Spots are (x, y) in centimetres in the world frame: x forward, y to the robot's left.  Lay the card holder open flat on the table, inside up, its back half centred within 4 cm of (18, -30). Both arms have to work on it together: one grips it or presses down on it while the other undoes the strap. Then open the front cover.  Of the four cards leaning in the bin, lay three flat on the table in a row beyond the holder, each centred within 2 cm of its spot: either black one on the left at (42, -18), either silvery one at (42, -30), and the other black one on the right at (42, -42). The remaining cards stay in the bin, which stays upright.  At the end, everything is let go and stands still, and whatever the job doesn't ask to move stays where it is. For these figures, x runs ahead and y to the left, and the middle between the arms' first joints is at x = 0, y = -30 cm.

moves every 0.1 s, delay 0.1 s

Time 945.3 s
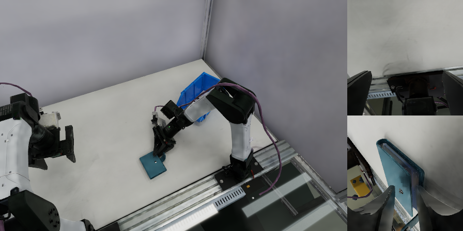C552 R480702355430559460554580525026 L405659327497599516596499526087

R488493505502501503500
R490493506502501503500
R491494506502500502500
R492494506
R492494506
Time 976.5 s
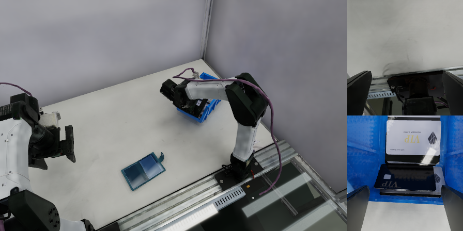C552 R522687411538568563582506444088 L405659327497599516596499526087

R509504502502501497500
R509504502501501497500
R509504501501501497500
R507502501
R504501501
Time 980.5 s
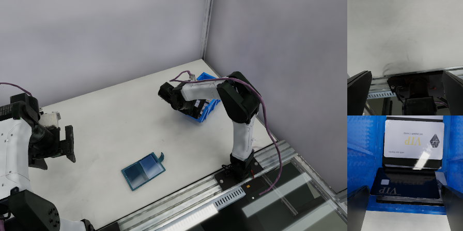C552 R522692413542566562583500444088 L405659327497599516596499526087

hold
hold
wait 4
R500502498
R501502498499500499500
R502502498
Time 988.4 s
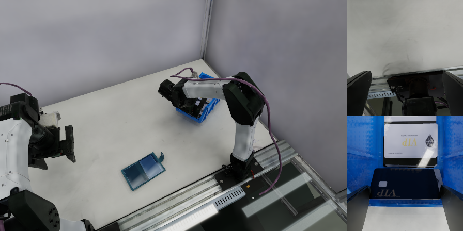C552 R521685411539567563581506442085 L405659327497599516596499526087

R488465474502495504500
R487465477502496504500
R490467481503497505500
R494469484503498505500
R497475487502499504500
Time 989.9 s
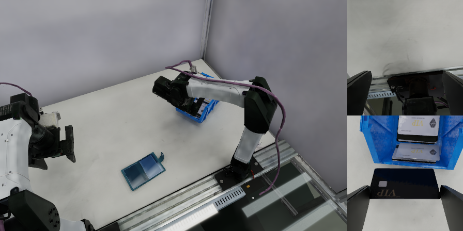C552 R515668400530567568585513450085 L405659327497599516596499526087

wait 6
R500502500
R500502500
R500502500
R486501496502496499500
R473500492504491498500
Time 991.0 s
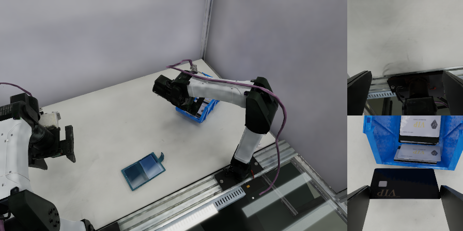C552 R515667400529567569585514450085 L405659327497599516596499526087

R450498486507484497500
R435497483509480496500
R423496482512476496500
R418497482513474494500
R418502482514473494500
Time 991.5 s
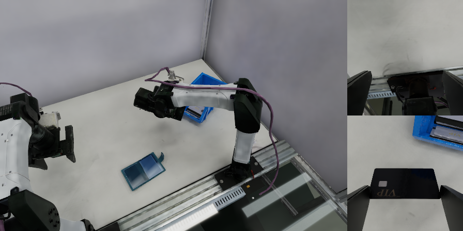C552 R493668393514560579595514472085 L405659327497599516596499526087

R416506483515472494500
R415511483515472494500
R413512483516471494500
R410510483515471496500
R410508483515471497500
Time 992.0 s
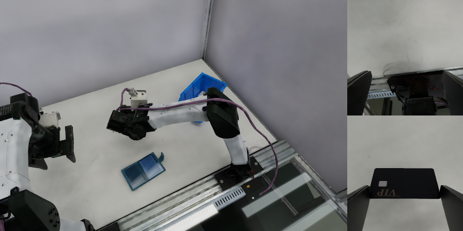C552 R462675384488547588599506510085 L405659327497599516596499527087

R416507486514474498500
R422508489513476499500
R441516499510482500500
R455523506506486501500
R469527511503490502500
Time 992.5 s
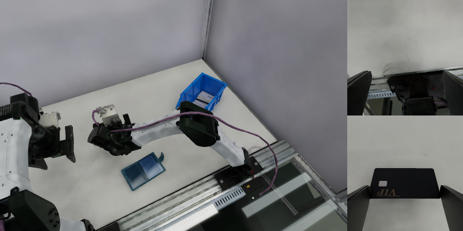C552 R436684379467536587593496537085 L405659327497599516596499527087

R476527513501493503500
R482522512500495504500
R487519511499496504500
R489514508499496504500
R491513505498496504500
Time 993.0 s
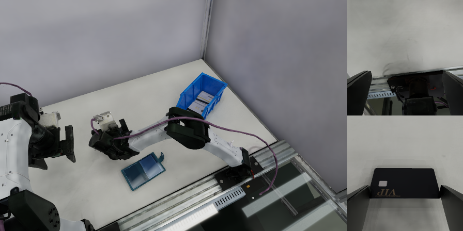C552 R431694381464533587591494540085 L405659327497599516596499527087

R493510503498496503500
R495509503498496502500
R496508504498496501500
R497508504498496501500
R498509504498497500500
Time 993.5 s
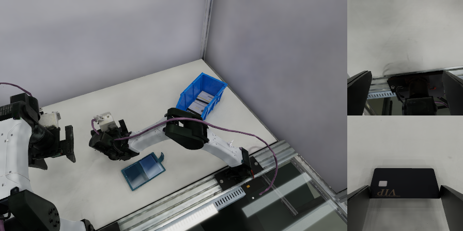C552 R429695381462532587591497541085 L405659327497599516596499527087

R498509504498497500500
R500510504499497499500
R501509502
R501507500
R499502498
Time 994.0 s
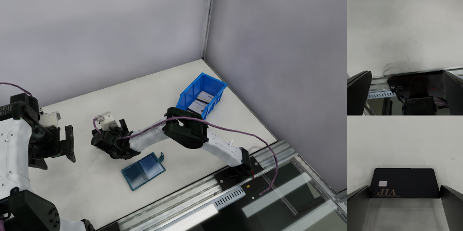C552 R429697383460533585590497543085 L405659327497599516596499527087

R499499498
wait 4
R501500500
R501501500
R501502500500501500504
hold
R501501501
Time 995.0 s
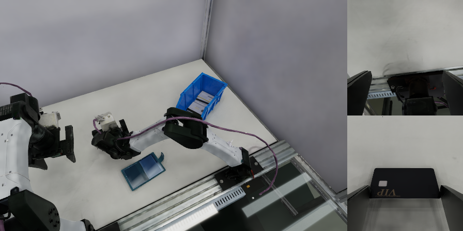C552 R429698383459534585590497544086 L405659327497599516596499527087

hold
R502487498
R504473494
R514457494499504500500
R523438494497507502500
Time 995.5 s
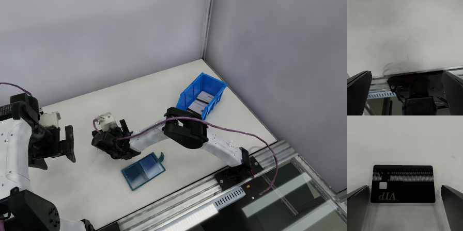C552 R430698382460535585590495544087 L405659327497599516596499527087

R547433502494517506500
R569437510491526509500
R590455518488533509500
R603476523486537505500
R611488529484539503500
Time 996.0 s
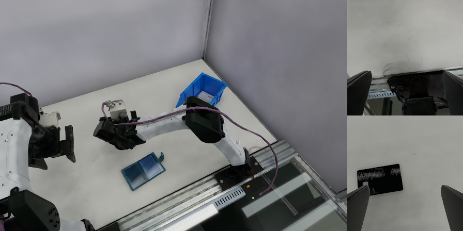C552 R446681383475542587597505526087 L405659327497599516596499527087

R613490528484540502500
R613486524484539503500
R610483518484538504500
R606483515483537505500
R603485512483535504500
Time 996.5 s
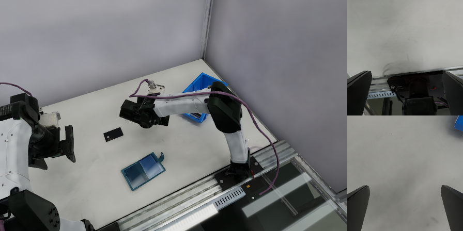C552 R484678396513558581597510477087 L405659327497599516596499527087

R594492510484531503500
R585497508485527502500
R564508508488519501500
R546517509491512501500
R529523509495505500500
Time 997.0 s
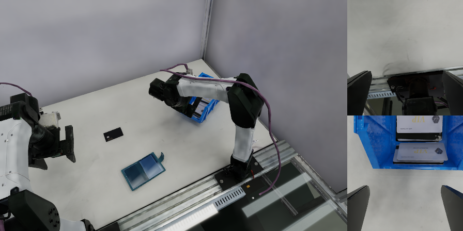C552 R515677404538570561581508441087 L405659327497599516596499527087

R518524512497501501500
R511518514
R508514516
R507510513
R506509511
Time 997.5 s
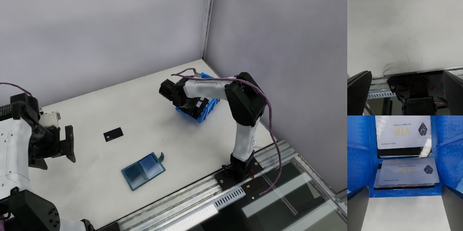C552 R522687409540572557578506438087 L405659327497599516596499527087

R504505506
R503502502
R503500500
R504500498
R505501497
